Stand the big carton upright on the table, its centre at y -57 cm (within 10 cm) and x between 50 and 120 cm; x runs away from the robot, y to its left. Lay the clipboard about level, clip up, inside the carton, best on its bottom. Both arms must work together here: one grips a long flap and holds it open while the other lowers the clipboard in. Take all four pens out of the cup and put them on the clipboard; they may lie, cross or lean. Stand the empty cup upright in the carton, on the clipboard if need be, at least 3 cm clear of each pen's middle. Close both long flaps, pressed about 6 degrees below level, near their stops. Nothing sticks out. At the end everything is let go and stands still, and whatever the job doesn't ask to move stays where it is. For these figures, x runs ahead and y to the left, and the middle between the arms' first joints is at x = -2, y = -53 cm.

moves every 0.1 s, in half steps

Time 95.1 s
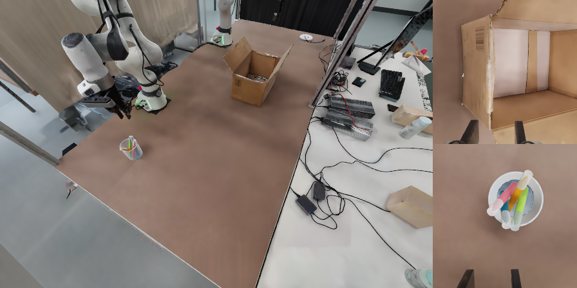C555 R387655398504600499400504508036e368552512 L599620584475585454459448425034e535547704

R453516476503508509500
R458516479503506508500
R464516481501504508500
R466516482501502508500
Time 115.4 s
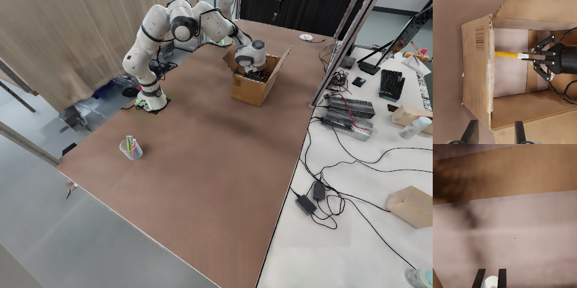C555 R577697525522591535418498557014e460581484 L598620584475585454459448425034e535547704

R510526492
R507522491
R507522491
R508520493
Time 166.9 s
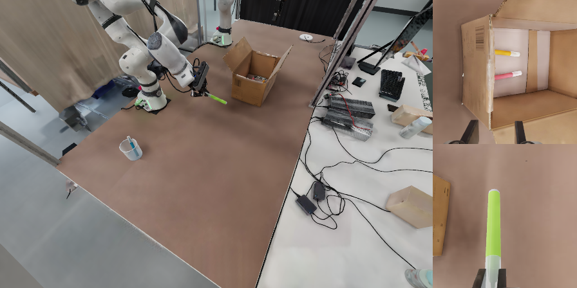C555 R489649434547585524465542416014e372547488 L598620584475585454459448425034e535547704

R609502533479446488490
R608504536481446488490
R608504540482446485490
R606504543482446485490
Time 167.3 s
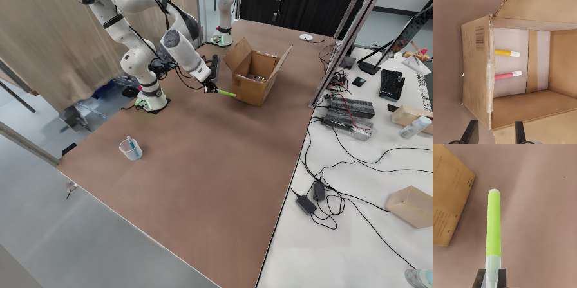C555 R501649442544585528490536407014e380546483 L598620584475585454459448425034e535547704

R605504545484446485490
R604504548484446485490
R602504553485446482490
R599506558485446482490
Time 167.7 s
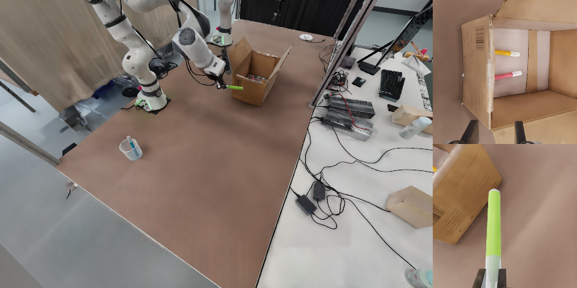C555 R512649450542585532517528405014e389545481 L598620584475585454459448425034e535547704

R598506561488444483490
R597506563488444483490
R599504563490444482490
R599506563490446482490
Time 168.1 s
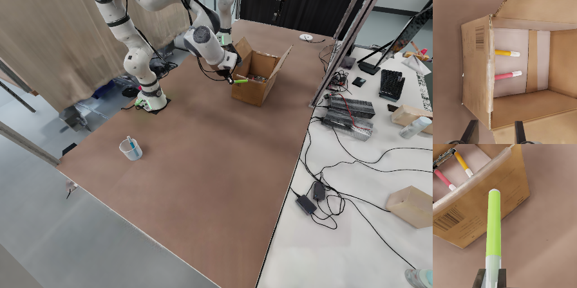C555 R523649460539584538543520412014e398545480 L598620584475585454459448425034e535547704

R597506565490448482490
R597508565490450482490
R597508570490452482490
R595508570492454484490
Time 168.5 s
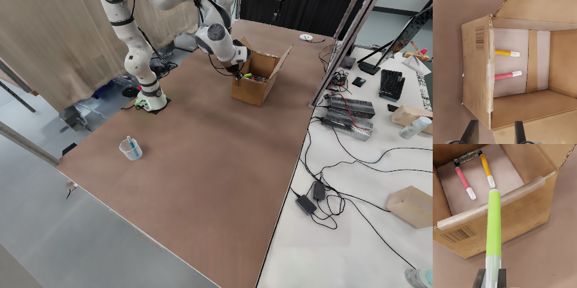C555 R533649469535584542563512423014e407546481 L598620584475585454459448425034e535547704

R594508573492458484490
R592508573493460486490
R591508576493464487490
R590508580495466487490
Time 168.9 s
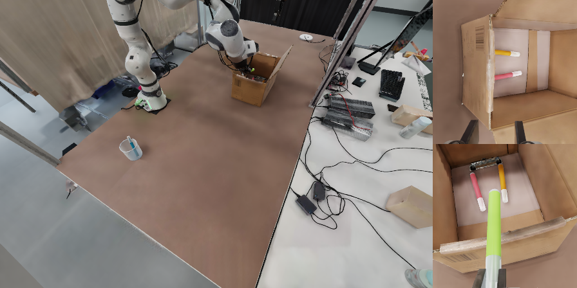C555 R542649480531584545576506435014e415548482 L598620584475585454459448425034e535547704

R588508581496470489490
R587508584496474489490
R583508585499478490490
R582508588499482492490
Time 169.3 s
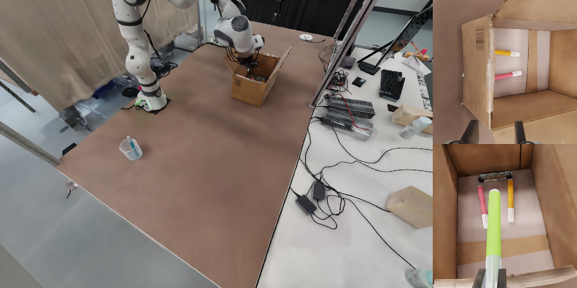C555 R551648491529584546583502444014e422550484 L598620584475585454459448425034e535547704

R578510589500488494490
R579512591500492494490
R577518591501496496490
R580524593
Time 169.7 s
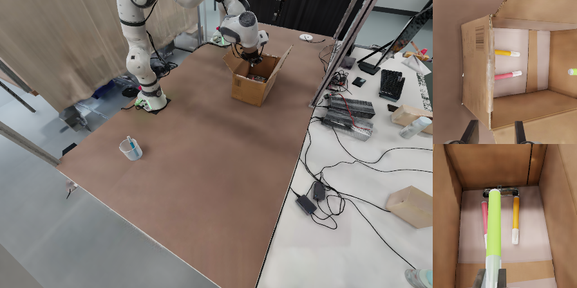C555 R558649503527584547585502448014e428553487 L598620584475585454459448425034e535547704

R578536589
R578546587
R574560582
R570570577
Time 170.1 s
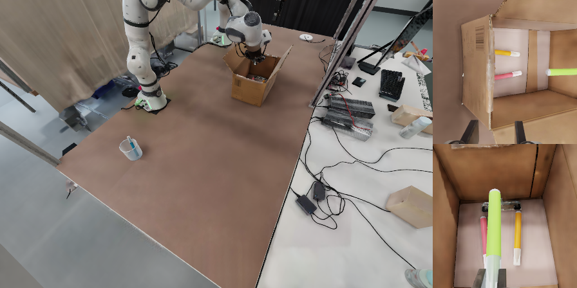C555 R565654515527584547586502448014e435557490 L598620584475585454459448425034e535547704

R564582566
R559590560
R552598551
R548602545
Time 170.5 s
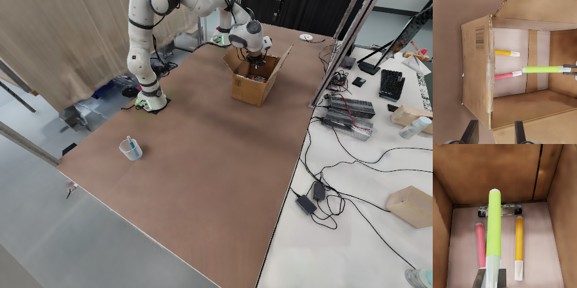C555 R569663521527584547585502448014e441561492 L598620584475585454459448425034e535547704

R544604542500500494490
R543604538500498494490
R540606535499498492490
R539606531499498492490
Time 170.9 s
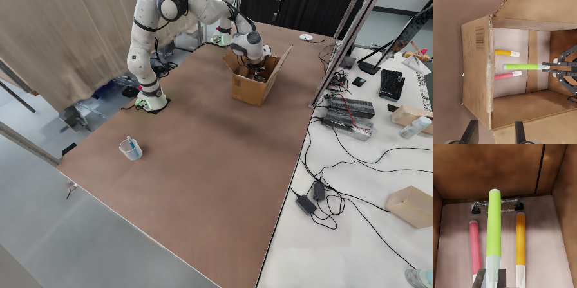C555 R571679526527584547585503447014e449568494 L598620584475585454459448425034e535547704

R534580524501498491490e548550504
R529574517501496491490e542548500
R526566512502496493490
R524562508502498493490
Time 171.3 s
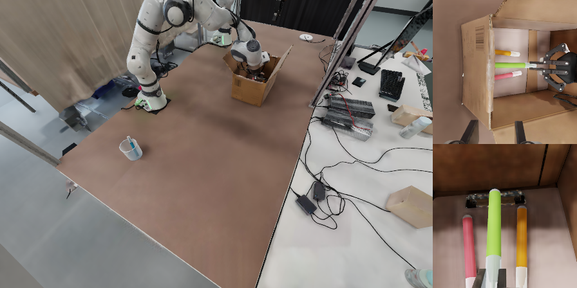C555 R572688527527584547585503447014e454573494 L598620584475585454459448425034e535547704

R524554508500498494490
R522550509499498492490
R521546512499498492490
R519542510502498493490
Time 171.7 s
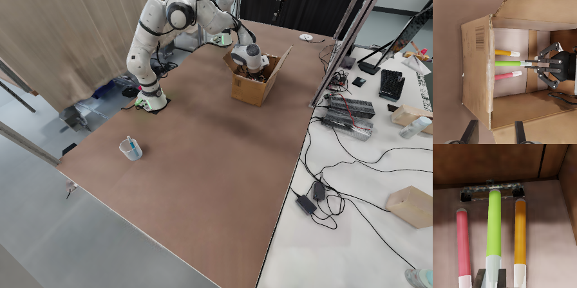C555 R573694527527584547585502447014e456575494 L598620584475585454459448425034e535547704

R519540510502498493490
R518536509502498493490
R519536506500498494490
R517536507500498494490
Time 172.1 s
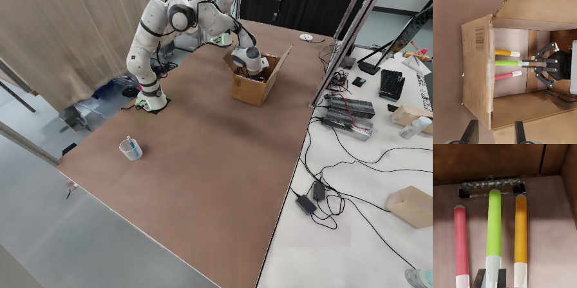C555 R573696527527584547585503447014e457577494 L598620584475585454459448425034e535547704

R518536509499498492490
R518532509499498492490
R516526509500498494490
R516522509500498494490
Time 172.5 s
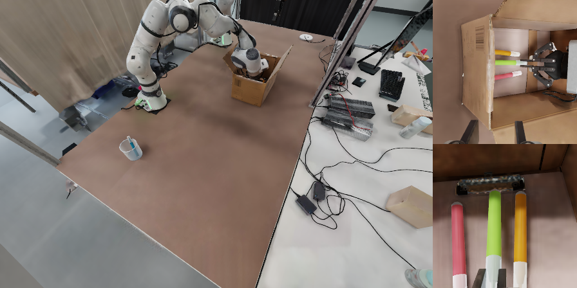C555 R573698527527584547585502447014e458578494 L598620584475585454459448425034e535547704

R515518507500498494490
R515518507500498494490
R513518508500498494490
R513518506
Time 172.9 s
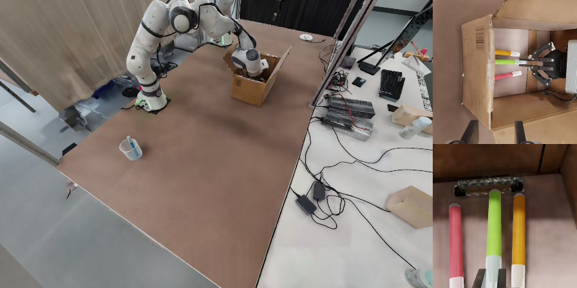C555 R574699528528584547585501447014e459579494 L598620584475585454459448425034e535547704

R508514506
R505508502
hold
R503496501
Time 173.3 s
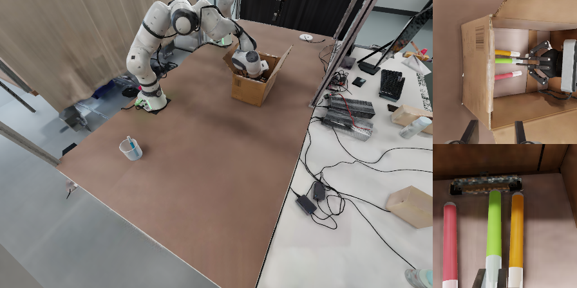C555 R575701528529583547585500448014e460581495 L598620584475585454459448425034e535547704

R500494500
R498496501
R496498499
R494498500
R494500500
R494500500
R494500500
R494500500
R494500500
R494500500
R494500500
R496498499
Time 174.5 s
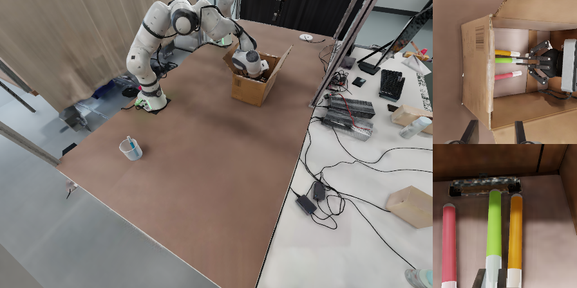C555 R576701528529583547585500448014e460581495 L598620584475585454459448425034e535547704

R496498499
R497496499
R497496499
R497496499500500500519
R497496499500500500519
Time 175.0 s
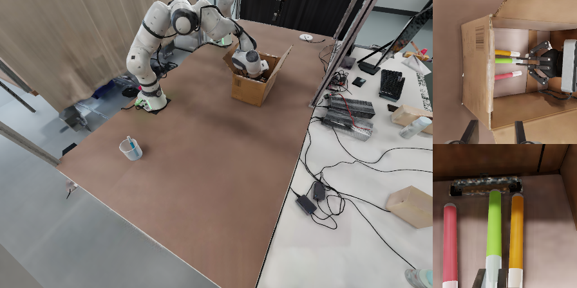C555 R575701528529583547585500448018e460581495 L598620584475585454459448425034e535547704

R497498499500500500519
R500498500500500500511
hold
hold
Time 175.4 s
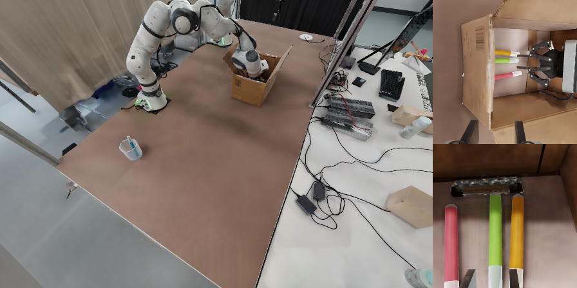C555 R575700528529583547585500448033e459580495 L598620584475585454459448425034e535547704

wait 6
R500472500
R500444500
R499416498
R494398496
R486394490
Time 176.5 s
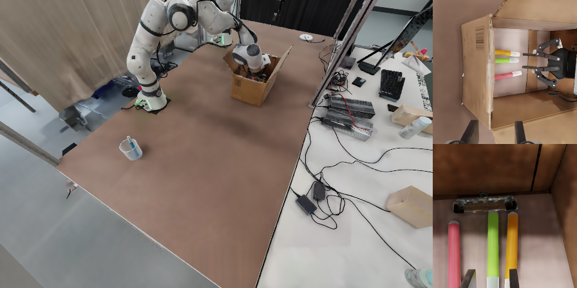C555 R577690529531582548585499447033e456576495 L598620584475585454459448425034e535547704

R479398484
R473404478
R472410474
R470412470
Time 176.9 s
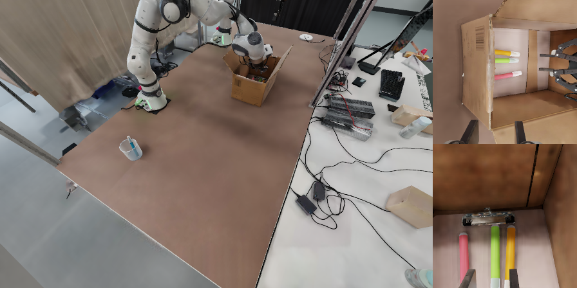C555 R576674526531582548585499447033e449568494 L598620584475585454459448425034e535547704

R470414468
R466416465
R464418460
R459424449
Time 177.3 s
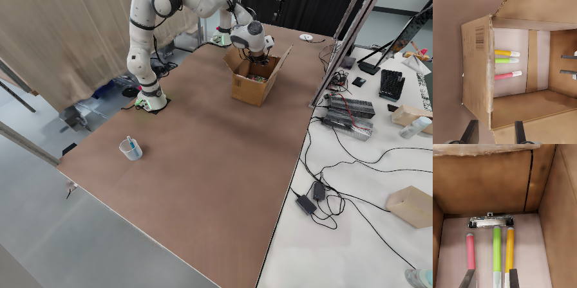C555 R574663523531582548585499447033e444563492 L598620584475585454459448425034e535547704

R455432440
R449444429
R447456421
R442468414
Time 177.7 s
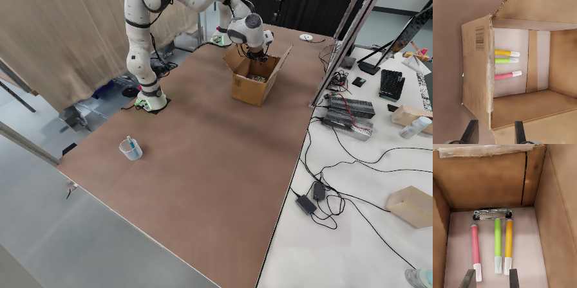C555 R568652513531582548585500447033e436557489 L598620584475585454459448425034e535547704

R441478411
R439488411
R439494411
R439498411496496501500
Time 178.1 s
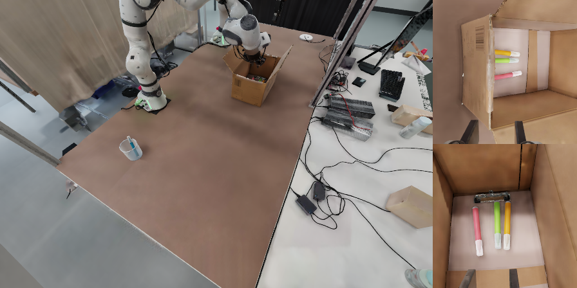C555 R560650500530582548584501446033e430554486 L598620584475585454459448425034e535547704

R438500414497498503500
R436500415498502505500
R434498415498504505500
R433498418496508508500
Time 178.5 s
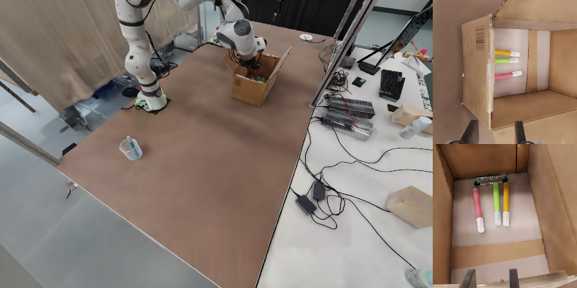C555 R552650488530583548582503443033e424551483 L598620584475585454459448425034e535547704

R431496418496510508500
R429496421497512510500
R428496422498516511500
R426496422498520513500
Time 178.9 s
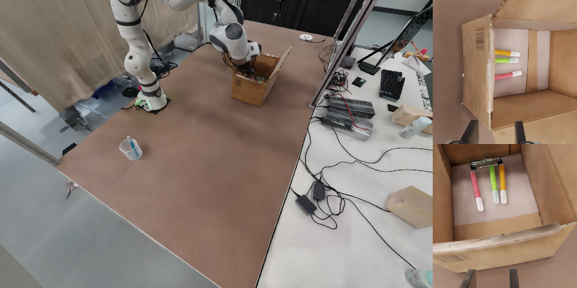C555 R543650476530584545578506437033e418549481 L598620584475585454459448425034e535547704

R426496422499522515500
R425494425498524518500
R425494425498526518500
R425494425498528520500
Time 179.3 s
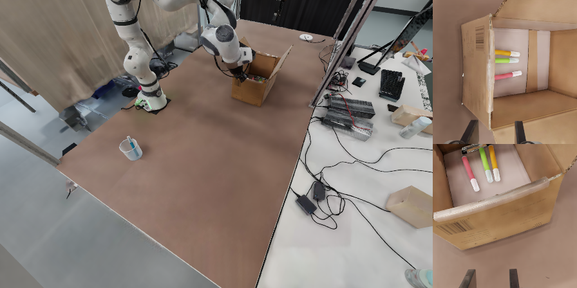C555 R534650467530585543570511429033e412547480 L598620584475585454459448425034e535547704

R423494427498530520500
R423494426498532520500
R423492426498532520500
R421492426498532520500
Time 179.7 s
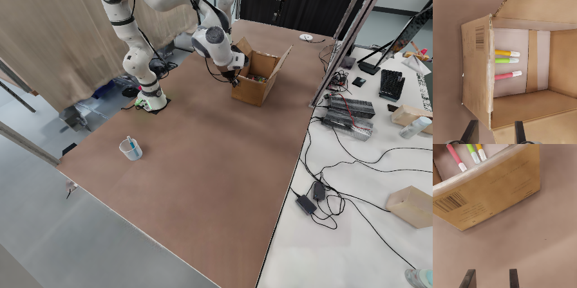C555 R523651455528588539555519418033e405546479 L598620584475585454459448425034e535547704

R421492426498534520500
R421492426498534520500
R421492426498534520500
R420494429498534520500
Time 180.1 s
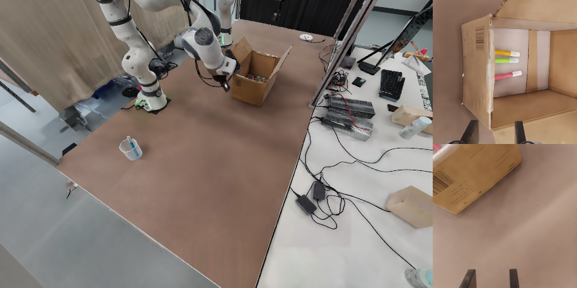C555 R513651447526589536540524412033e399545479 L598620584475585454459448425034e535547704

R420494429498534520500
R418494430497536520500
R416494430497536520500
R415492433496536518500
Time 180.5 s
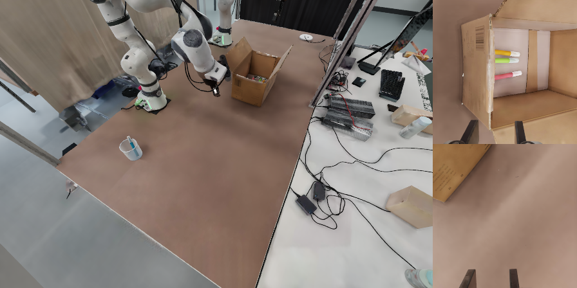C555 R500651437524592532520528406033e393545480 L598620584475585454459448425034e535547704

R413492435496536518500e460498525
R410492437495536517500e461500527
R408492437495538517500
R409494441495538517500
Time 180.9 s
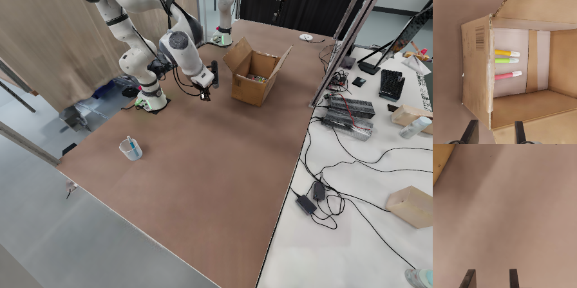C555 R488652429523593529500530405033e387545482 L598620584475585454459448425034e535547704

R408494444495538517500
R408494445493538517500
R407494446493538517500
R405494447493538517500
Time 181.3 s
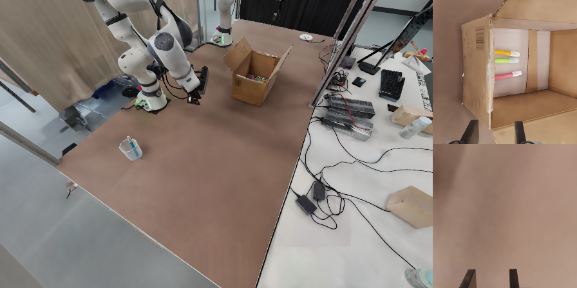C555 R475652422521594525481529406033e382545485 L598620584475585454459448425034e535547704

R403492448495538517500
R401492448495538517500
R399494449493538515500
R399494449493538515500
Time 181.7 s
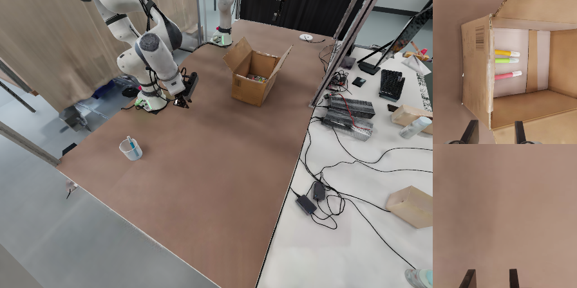C555 R462653417519596522462528412033e377546489 L598620584475585454459448425034e535547704

R398494451493540515500
R397494454493540515500
R395494455493540515500
R393494455493540515500
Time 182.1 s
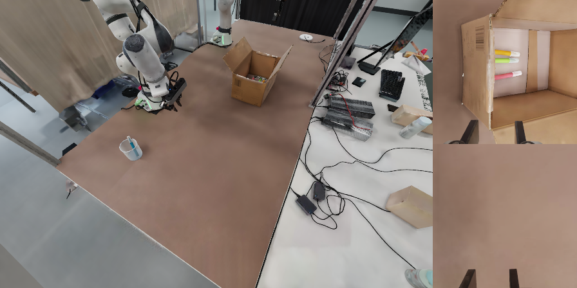C555 R448654412517597517445524420033e374547494 L598620584475585454459448425034e535547704

R393494455492540513500
R392494458492540513500
R392494458492540513500
R390494459493540515500
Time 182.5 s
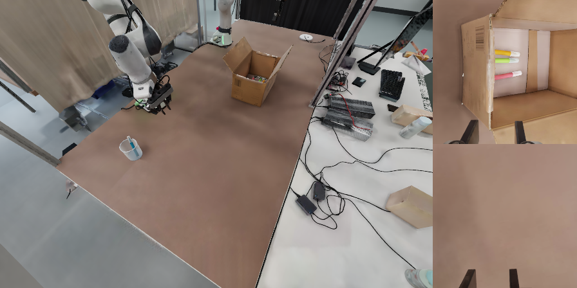C555 R434655408516598513430521432033e372548499 L598620584475585454459448425034e535547704

R390492459493540515500
R390492459493540515500
R390494459493540515500
R389494461493540515500
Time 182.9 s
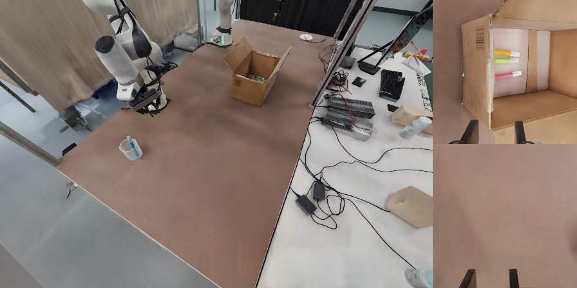C555 R421655404513599510418516446033e372549503 L598620584475585454459448425034e535547704

R388494459493540515500
R386494460491540516500
R385494458491540516500
R387494455491540516500
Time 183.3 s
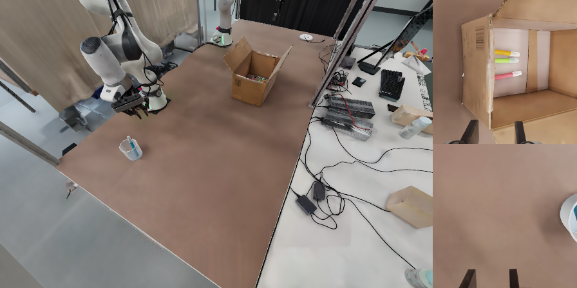C555 R407656401510599507408512462033e373549506 L598620584475585454459448425034e535547704

R387496455491540516500
R392496453491538516500
R401496454491534516500
R412496457493530515500
